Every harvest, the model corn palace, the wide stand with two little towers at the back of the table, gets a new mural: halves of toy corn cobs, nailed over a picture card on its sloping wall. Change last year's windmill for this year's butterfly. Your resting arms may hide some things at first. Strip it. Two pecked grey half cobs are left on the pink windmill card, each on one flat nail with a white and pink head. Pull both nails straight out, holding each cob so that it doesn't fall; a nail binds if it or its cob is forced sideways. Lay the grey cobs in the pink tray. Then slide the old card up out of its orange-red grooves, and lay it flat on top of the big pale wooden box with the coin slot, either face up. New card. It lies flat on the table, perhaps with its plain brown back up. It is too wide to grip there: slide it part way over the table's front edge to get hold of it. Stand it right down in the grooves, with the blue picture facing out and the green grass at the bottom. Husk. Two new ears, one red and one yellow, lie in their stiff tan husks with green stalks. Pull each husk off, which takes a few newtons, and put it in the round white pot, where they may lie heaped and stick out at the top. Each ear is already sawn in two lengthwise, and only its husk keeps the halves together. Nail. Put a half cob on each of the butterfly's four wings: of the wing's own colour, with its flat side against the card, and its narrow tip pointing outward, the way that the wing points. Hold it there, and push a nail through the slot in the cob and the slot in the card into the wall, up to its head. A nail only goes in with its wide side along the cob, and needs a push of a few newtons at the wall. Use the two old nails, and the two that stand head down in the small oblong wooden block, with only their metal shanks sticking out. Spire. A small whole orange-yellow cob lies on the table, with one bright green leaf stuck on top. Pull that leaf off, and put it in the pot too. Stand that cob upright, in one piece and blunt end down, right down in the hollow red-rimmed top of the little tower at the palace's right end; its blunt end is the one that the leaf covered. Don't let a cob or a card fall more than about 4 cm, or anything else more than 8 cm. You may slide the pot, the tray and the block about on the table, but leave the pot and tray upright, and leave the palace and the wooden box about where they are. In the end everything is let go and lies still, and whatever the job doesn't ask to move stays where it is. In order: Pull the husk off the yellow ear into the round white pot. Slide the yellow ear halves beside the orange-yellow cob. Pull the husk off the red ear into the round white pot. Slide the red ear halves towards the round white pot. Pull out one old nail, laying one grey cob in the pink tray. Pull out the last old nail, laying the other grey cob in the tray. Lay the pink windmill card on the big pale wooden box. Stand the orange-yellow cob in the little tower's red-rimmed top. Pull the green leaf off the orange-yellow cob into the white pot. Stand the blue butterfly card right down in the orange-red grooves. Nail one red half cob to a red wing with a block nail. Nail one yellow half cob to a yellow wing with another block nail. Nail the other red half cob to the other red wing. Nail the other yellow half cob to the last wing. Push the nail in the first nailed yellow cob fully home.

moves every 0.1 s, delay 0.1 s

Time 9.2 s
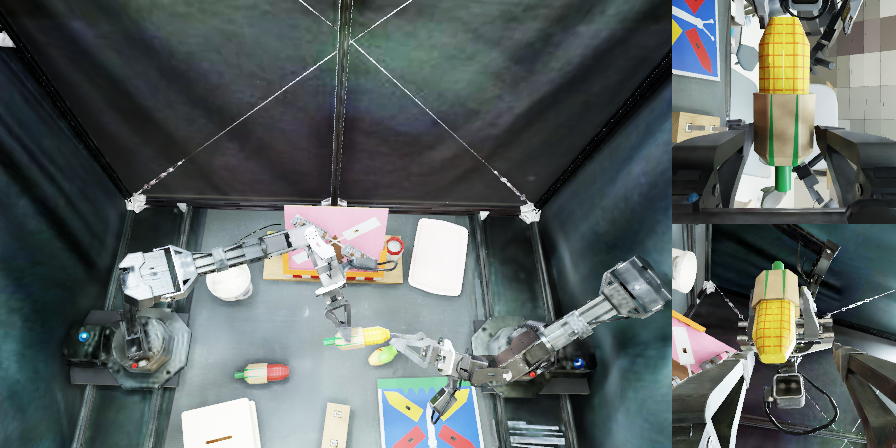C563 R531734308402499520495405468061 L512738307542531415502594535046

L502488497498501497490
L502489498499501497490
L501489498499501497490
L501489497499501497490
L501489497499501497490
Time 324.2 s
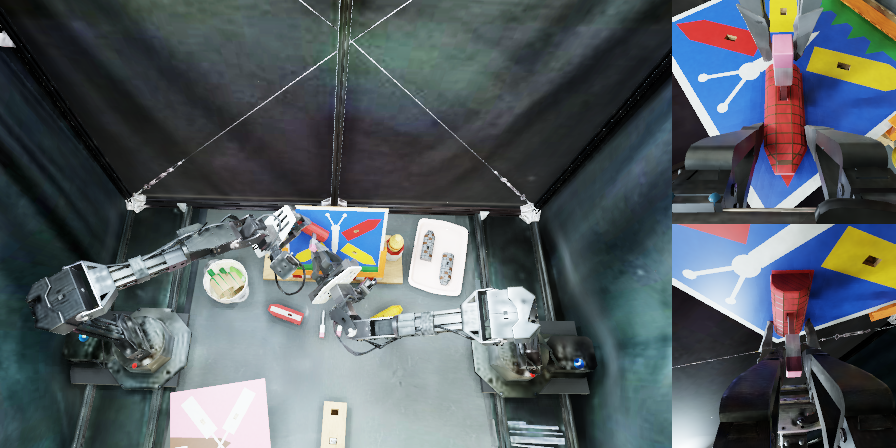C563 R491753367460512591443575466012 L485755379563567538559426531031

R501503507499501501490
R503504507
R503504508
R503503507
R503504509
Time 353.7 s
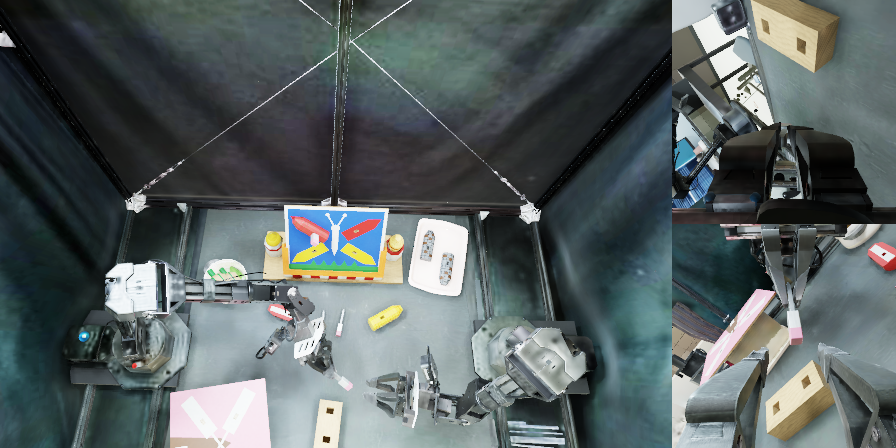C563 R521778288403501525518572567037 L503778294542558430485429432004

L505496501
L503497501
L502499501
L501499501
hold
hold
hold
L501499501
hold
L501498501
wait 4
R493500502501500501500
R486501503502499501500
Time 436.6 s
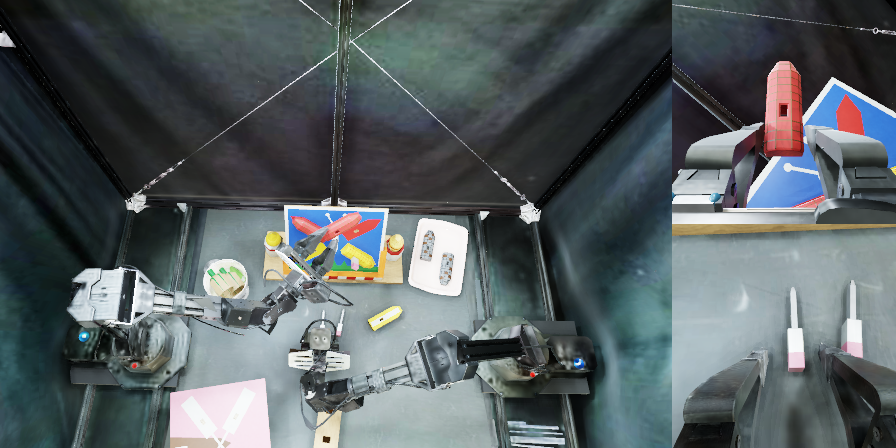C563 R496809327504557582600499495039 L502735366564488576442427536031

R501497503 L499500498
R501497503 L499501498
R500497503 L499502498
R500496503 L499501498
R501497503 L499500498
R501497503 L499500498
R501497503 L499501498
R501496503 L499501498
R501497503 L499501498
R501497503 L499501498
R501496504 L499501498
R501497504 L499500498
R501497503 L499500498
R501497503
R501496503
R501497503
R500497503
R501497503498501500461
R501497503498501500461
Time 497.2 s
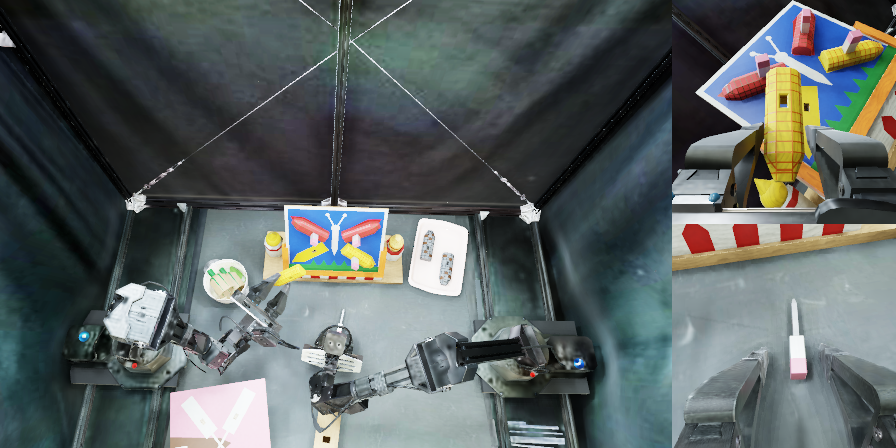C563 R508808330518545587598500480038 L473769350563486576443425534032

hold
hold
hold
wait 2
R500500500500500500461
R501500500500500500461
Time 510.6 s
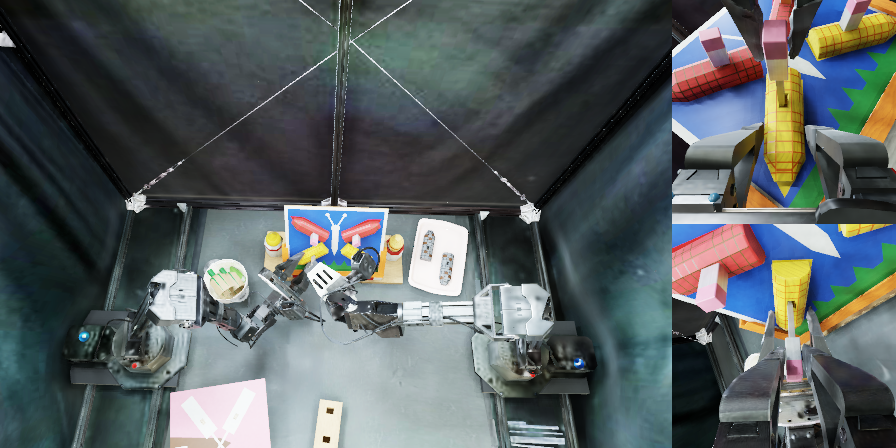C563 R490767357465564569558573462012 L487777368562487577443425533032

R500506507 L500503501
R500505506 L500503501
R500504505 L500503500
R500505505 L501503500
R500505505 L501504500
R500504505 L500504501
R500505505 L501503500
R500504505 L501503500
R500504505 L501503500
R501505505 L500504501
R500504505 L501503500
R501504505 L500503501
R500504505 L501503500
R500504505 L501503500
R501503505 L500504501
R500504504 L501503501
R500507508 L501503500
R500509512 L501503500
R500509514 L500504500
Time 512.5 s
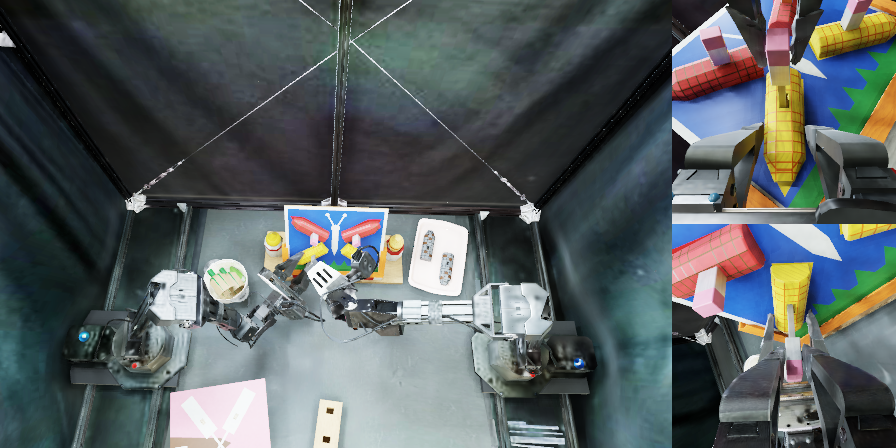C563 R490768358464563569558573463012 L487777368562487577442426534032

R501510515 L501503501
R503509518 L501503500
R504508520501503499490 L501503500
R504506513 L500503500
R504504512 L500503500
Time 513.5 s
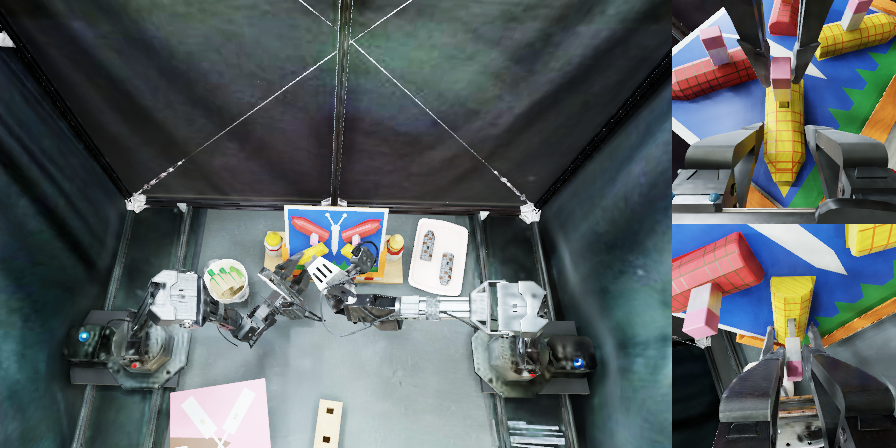C563 R489771362464563569558573464012 L487777368562487577442426534032

R504505513 L500503500
R504505513 L500504499
R503505513 L500503500
R504505513 L501503500
R504505513 L500503500
R504505513 L500504500
R504506513 L500503500
R504505513 L500503500
R504505513 L501503500
R504505512 L500503500
R504506513 L500504500
R504505512 L500503500
R504505513 L501503500
R504505512 L501503500
R504505512 L500504500
R504505512 L500503500
R504505512 L500503500
R504505512 L500504500499501501514
R506504513500503499490 L500503500499501501511
R505505515500503499490 L500503500499500501509
R505503512 L500503500
R505504514
R506502514
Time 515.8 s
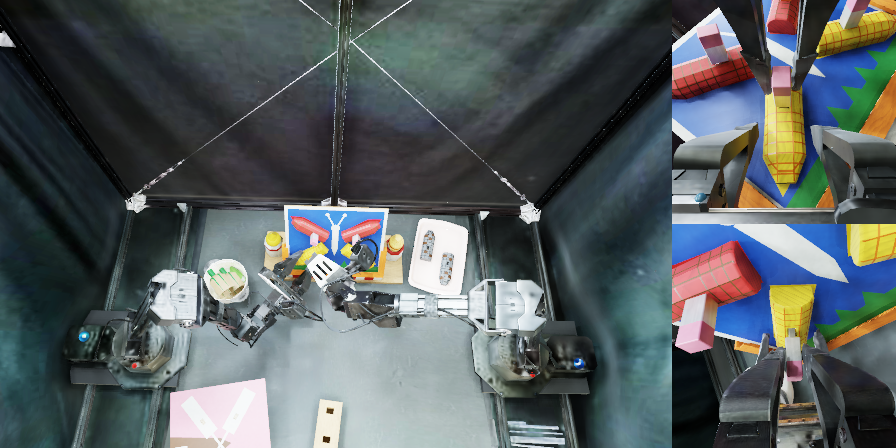C563 R489772363464563569558573463012 L487777368562487577442426534041

R506503515500503499490
R507504516500503499490
R507503517501504499490
R509502518501504499490
R510501520501504499490
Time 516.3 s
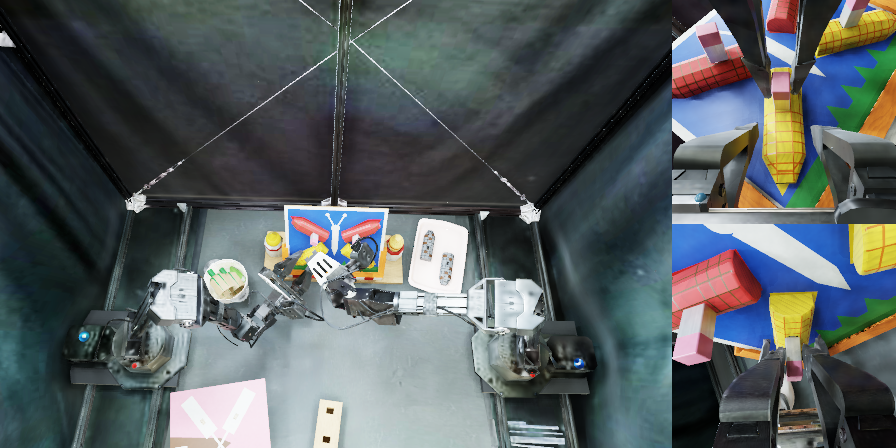C563 R489773365464563569558573463012 L487778368562488578443426534041

R511503522501505498490
R511503522501505498490
R511502522501505499490
R509502518501504499490
R507502514501503499490
R507502512500503499490
R505502510
R504502508500502499490
R502501505
R503502505
R502502505
R502501505
R502501505
R503502506
R502501506
R502502504
R502502504
R502502505
R502502505
R503502505
R502501505
R503502505
R502502505
R502500503500501500527
R503500501500501500527
R502499500500501500521
R499499494
R498499491
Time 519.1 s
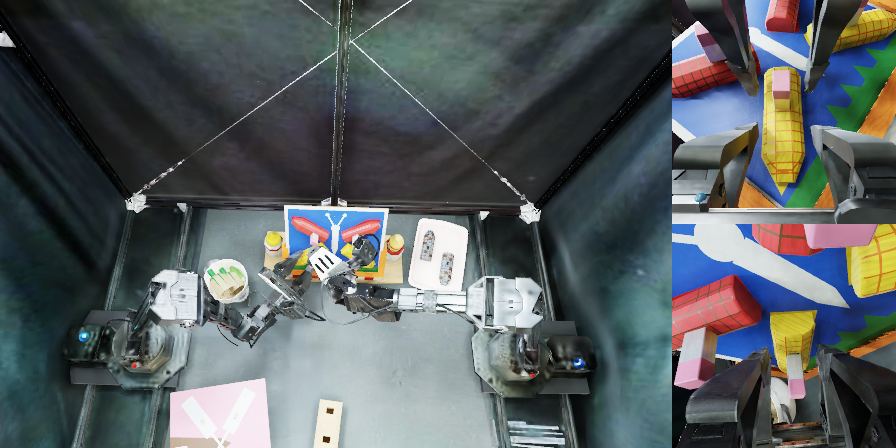C563 R491773368467563570557573462037 L487778368562488578443426534041

R497499491
R497499491
R497499491
R497499491
R497499491
R497499491
R497499490
R497499491
R497499491
R497499491
R497499491
R502490481 L496496487
R508480472 L493492474
R513472462 L491488464
R515466458 L488487462
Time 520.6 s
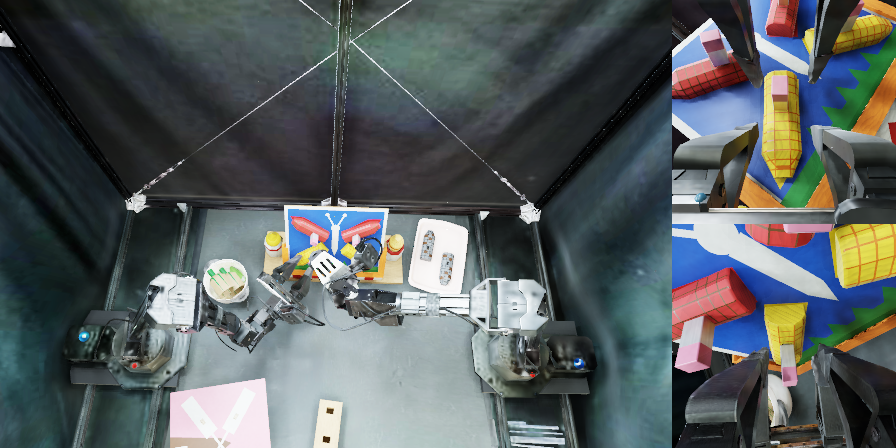C563 R492772365468564570558572461037 L486777365561488578442426534041

R527470451 L481472471502493500500
R538474444500499499500 L476456478503486500500
R548478441 L467453490495478503500
R554481442 L460458499486473505500
R537488462 L463474497475477508500
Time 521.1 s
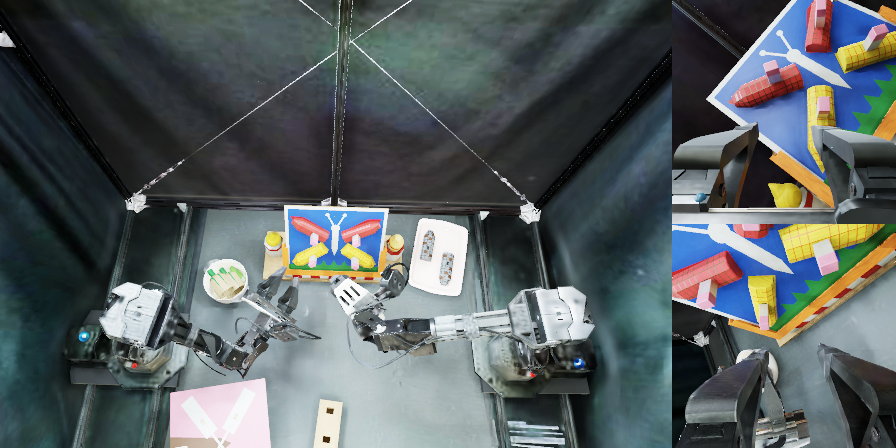C563 R508760343468564570558572462037 L476763353546491588441423523041

R518494481 L467488493469482509500
R505499494 L477499482464491508500
R502499497 L483504474462497507500
R502499497 L492505463462504505500
R502499497 L498503456462508502500
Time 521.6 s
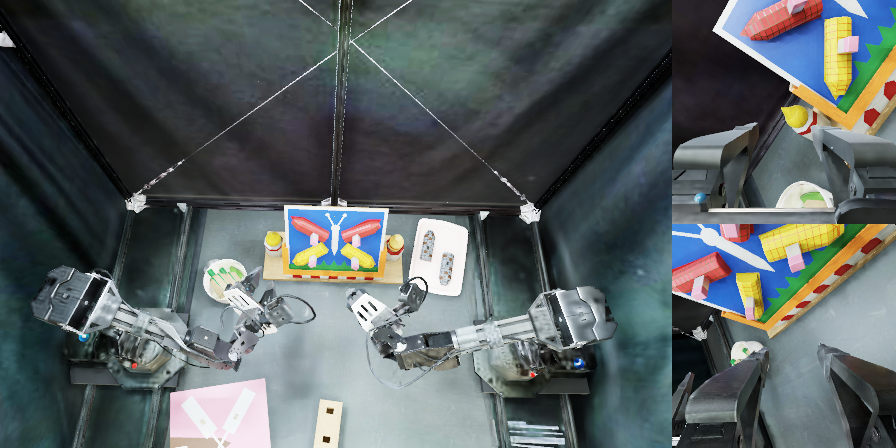C563 R514758337468563570558572462037 L463759348525541588447429547041

R501499498 L503499448463513499500
R501499498 L506494443463516497500
R501500497 L508486437465519494500
R501500497 L508480434466520492500
R501499497 L506472431468521490500
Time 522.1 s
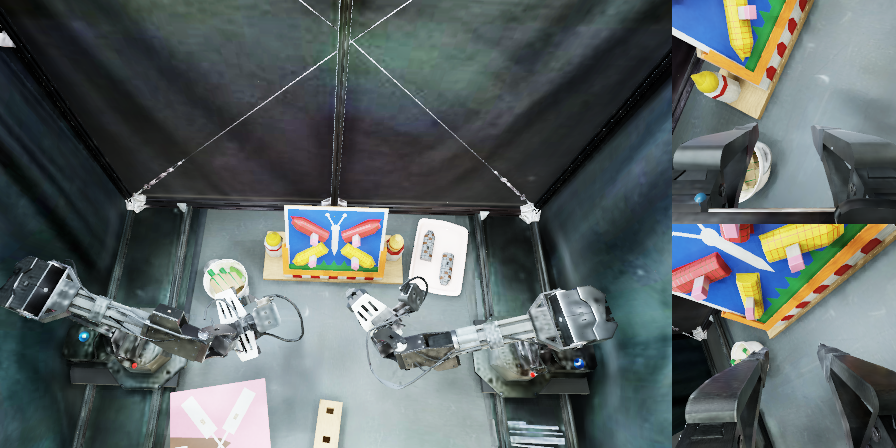C563 R514758337468563570558572462037 L462758326539579547463467587041

R501500497 L505467430469522488500
R501500497 L504475453480515491500
R501499497 L505485477491507494500
R501500498 L505492493498502497500
R501500497 L506495496
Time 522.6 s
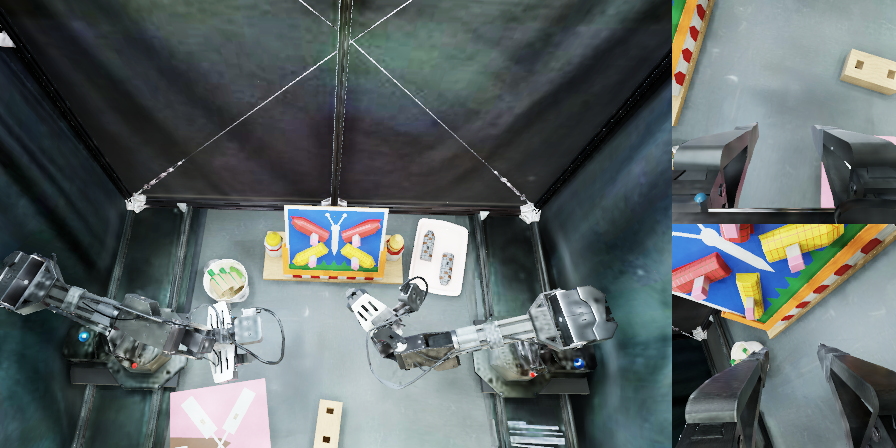C563 R514758337468563570558572462037 L461750306553584511480499598041

R501499497 L506495497
R501499497 L506495497
R501499497 L506495497
R502500498 L506495497
R501499498 L505496497
R501500498 L506495497
R500499498 L506495497
R501499497 L506495498
R501500497 L506495498
R501499498 L506495497
R500499498 L506496497
R501510509500500501462 L506495498
R502519520500500500462 L506495498
R503523526500500500477 L506495498
R502516518 L506496498
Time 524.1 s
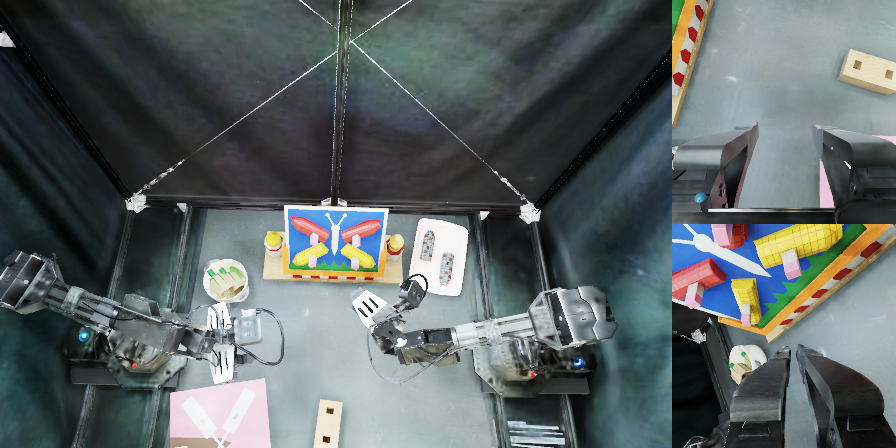C563 R515761341468563570558572461002 L462750306554584511481500598041

R501514515 L506495498
R499513513 L506495498
R500512515 L506495498
R500510511 L506496498
R500508509 L506496498
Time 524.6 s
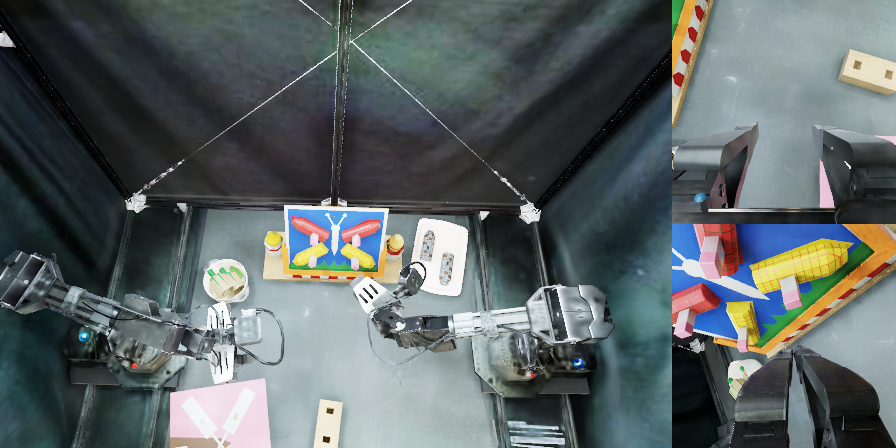C563 R516765349468563570557572461000 L462750306554584511481500598041

R499508507500499498500 L506496498
R499507507 L506495498
R500508507 L506495498
R499507507 L505496498
R499507506 L506496498
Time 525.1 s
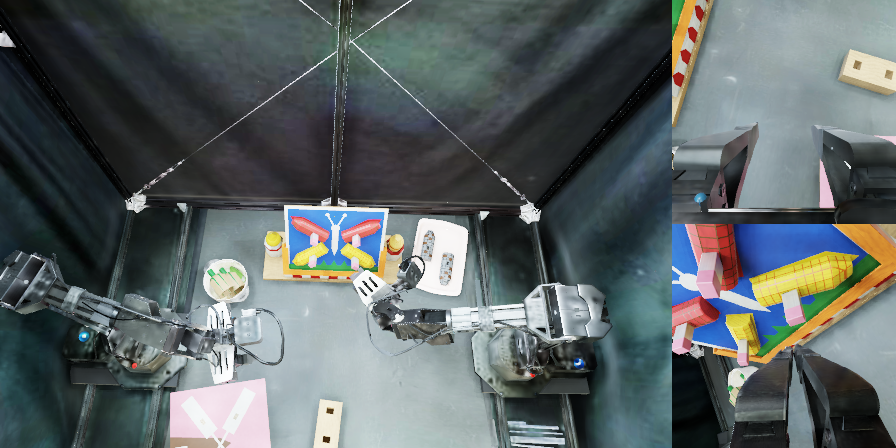C563 R516767353468564570557572461000 L462750306554584511481500598041

R499507505 L506495498
R500506503 L506495498
R500505500 L506496498
R500504499 L506495498
R499503498 L506496498
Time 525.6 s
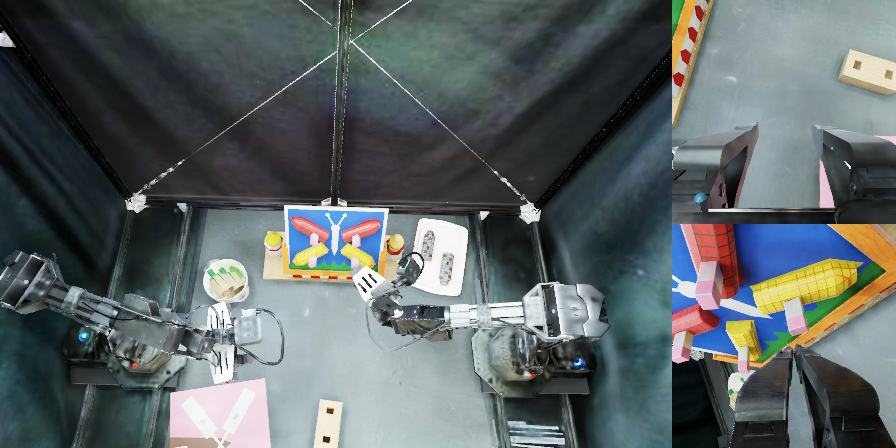C563 R515768355468564570557572461000 L462750306554584511481500598041

R499503498 L506496498
R500505498 L506496498
R499504498 L506496498
R499503498 L506495498
R500505497 L505497498
R500504498 L503498499
R500504498 L502500500
R499503498 L502499499
R499503498 L502500500
R499503498 L502500499
R499503498 L502500499
R500504498 L502500500
R499503498 L502499499
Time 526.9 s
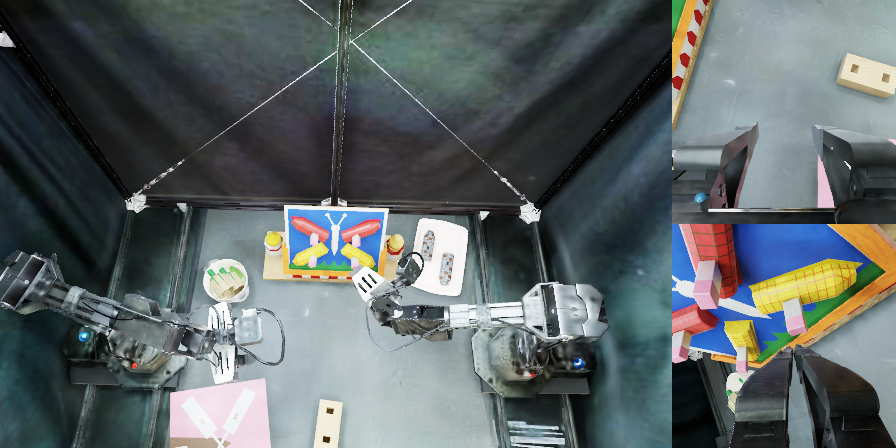C563 R515768355468564570558572461000 L462749306555583510481500598041

R499502498 L502499499
L502500499
R500501498 L502499499
R500502498 L502500499
R499500498
L502499500
R499501498 L502499499
L502499499
L502500500
L502499500
L502498500
L502499499
L502500500
L502499500
L502500500
L502499500
L502500499
L502499499
L502499499
L502499500
R501501502 L502499500
R501502503 L502500500
R501503505501500500500 L502499500
R501502508 L502499499
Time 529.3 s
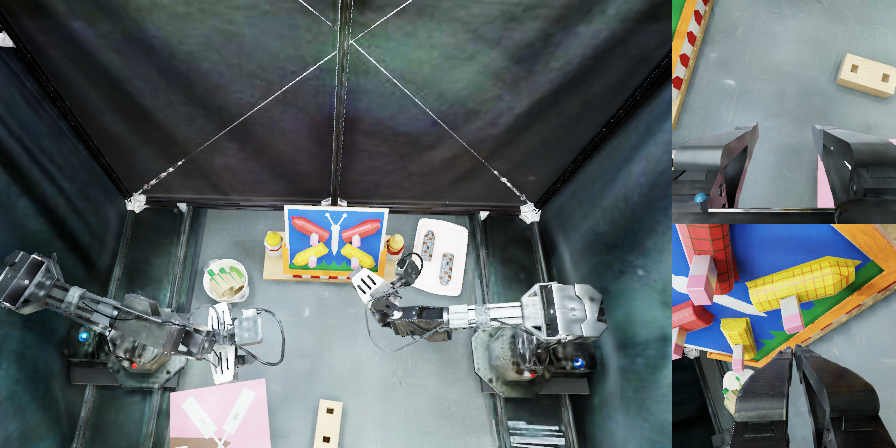C563 R515769355468564570559571462000 L462749305555583510481500598041

R502502511501502500500 L502499499
R503501511 L502500499
R504501512 L502499499
R504501511500503500500 L502499500
R504501511500503500500 L502499499
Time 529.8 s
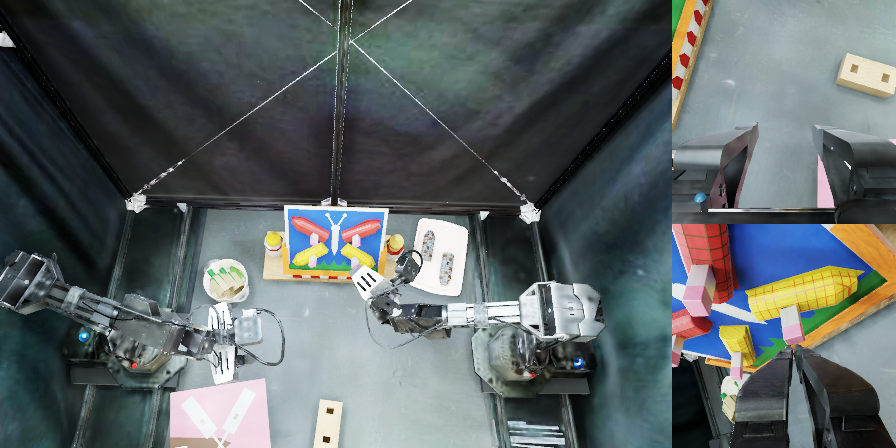C563 R516770358469563571559571463000 L462749305555583510481500598041

R504500510500503500500 L502500500
R504499510500503500500 L502500499
R505499511500504500500 L502500499
R505499510500503500500 L502500500
R504500510500503500500 L502500500
R503499507 L502499500
R501499505500502501500 L502499499
R500499502499501501500 L502500499
R499499500499500501500
R498499499 L502500499
L502499499
hold
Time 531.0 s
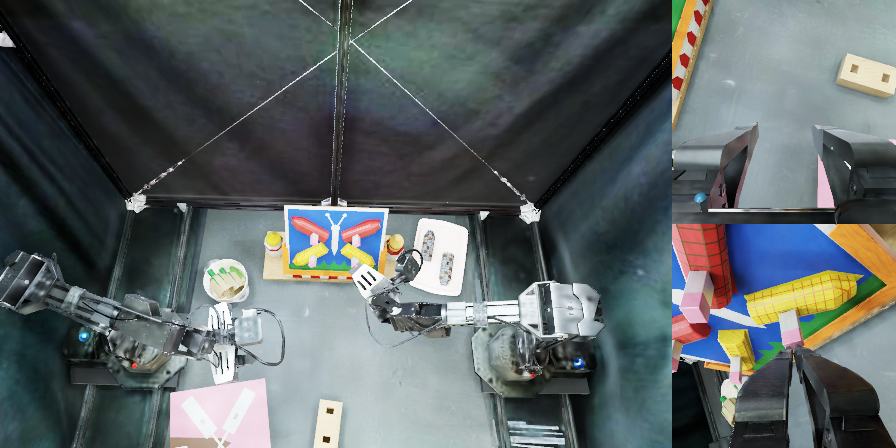C563 R516771358469563571559571462000 L463749305555583510481500598041

R500498501
hold
R499498501
hold
R500498502
R499498501
R499498501
R499498501
R499498501
R499498501
R500498501
hold
R499498501
R499492488500501501540
R499486475500501501540
R498480462500498500529
R497474458500497500510
R504473457500488492500
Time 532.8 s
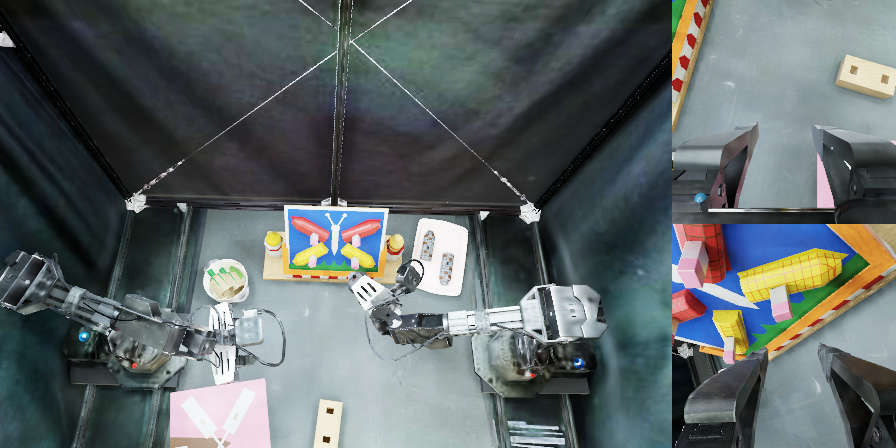C563 R516769349470564571561570463039 L463749305555583510482500598041

R511474455501479484500
R515478460501472481500
R516481465501470481500
R517484471502469482500
R519489473503468482500
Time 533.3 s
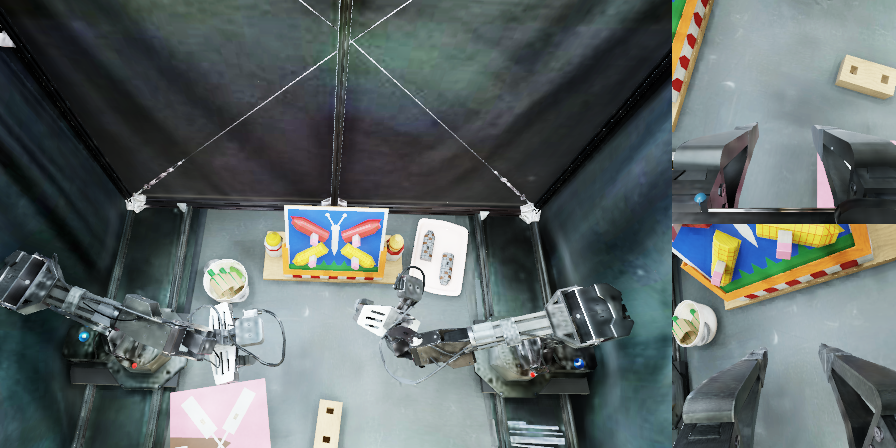C563 R522761332464571560587549494039 L463749305555583510482500598041

R518490474503467483500
R518491474503466484500
R518491474504466487500
R517490474504465489500
R517489474505464490500
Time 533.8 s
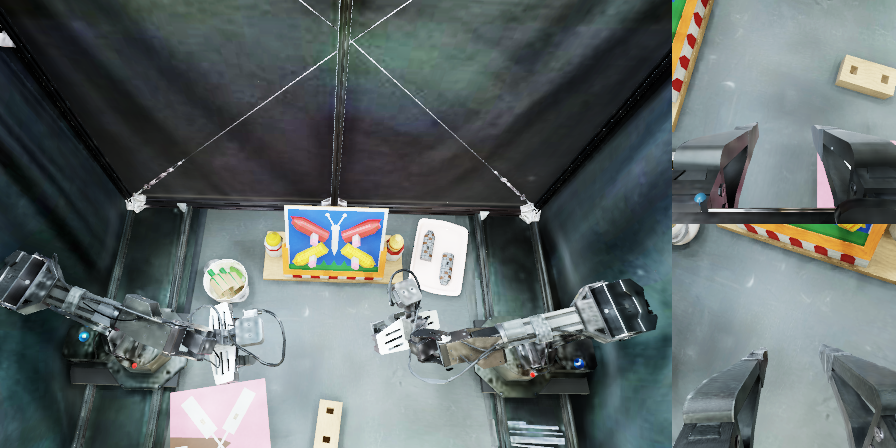C563 R530757321457579544586522546039 L463749305555583510482500598041

R517488475505464491500
R519488474506463493500
R518487473506462494500
R520487472507462496500
R520486472506462497500
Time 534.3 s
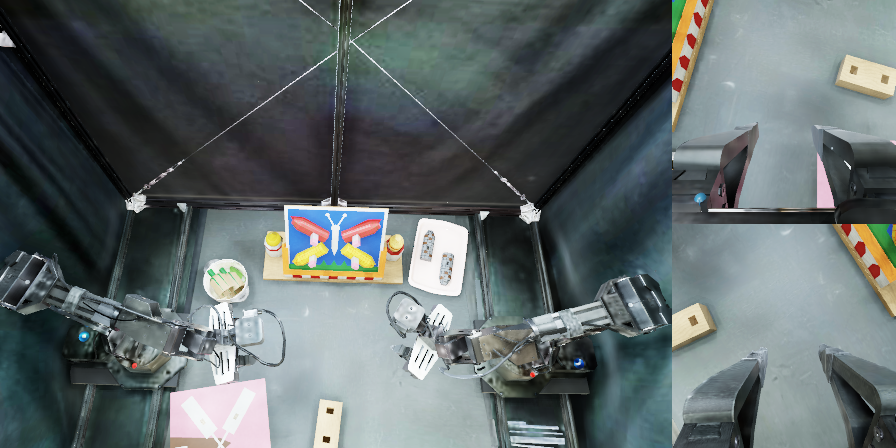C563 R538752311449582526551504586039 L463749305555583510482500598041

R513491480503476499500
R505496489500491500500
R501499495
R500500497
R499500498
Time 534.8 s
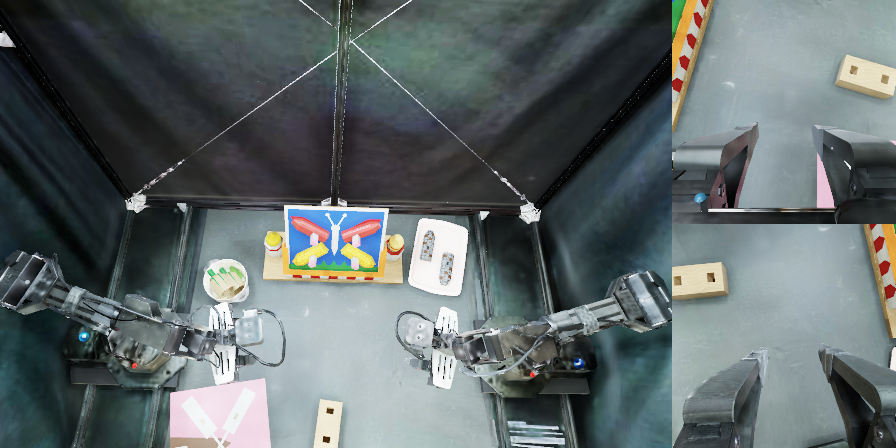C563 R543749305444582514520497598039 L463749305555583510482500598041

R499500497
R499500498
R499499498
R499500498
R499500498
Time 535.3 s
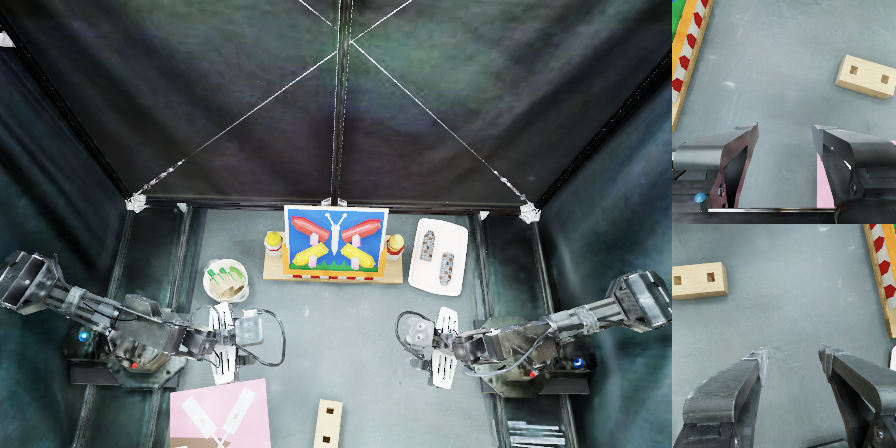C563 R543749305444582514520497598039 L463749305555583510482500598041

R499500498
R499500498
R499500497
R499500497
R499499498
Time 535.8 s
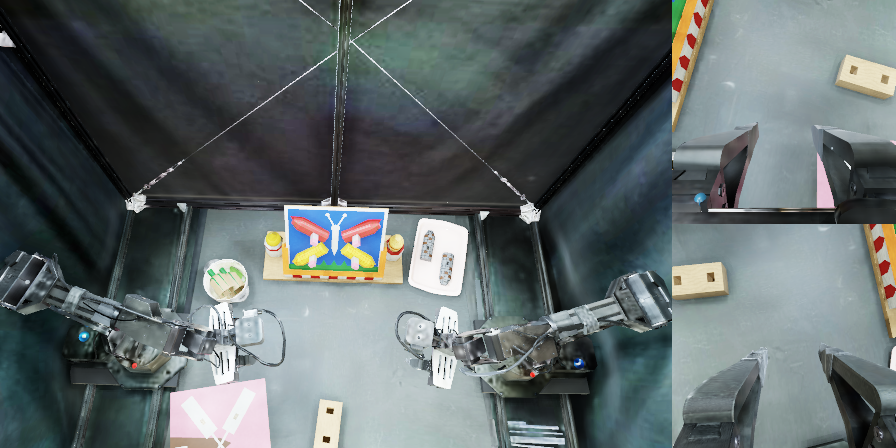C563 R543749305444582514520497598039 L463749305555583510482500598041

R499500498
R499500498
R499499498
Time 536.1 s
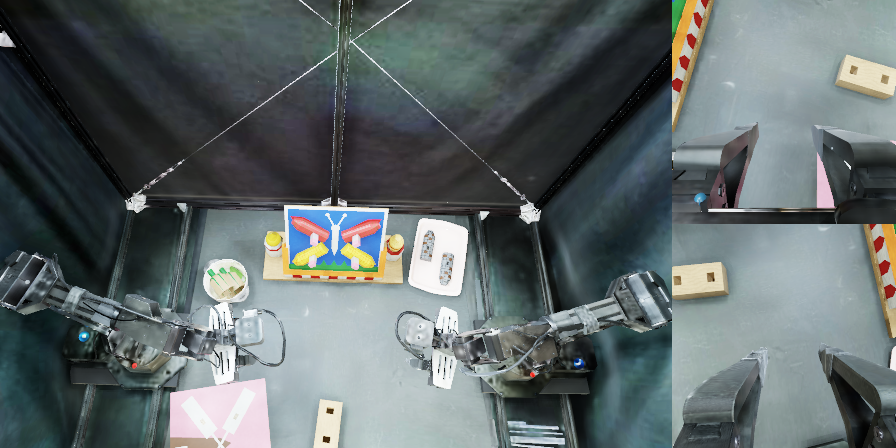C563 R543749305444582514520497598039 L463749305555583510482500598041

R499500497
R499500498
R499500498
R499500498
R499500498
done
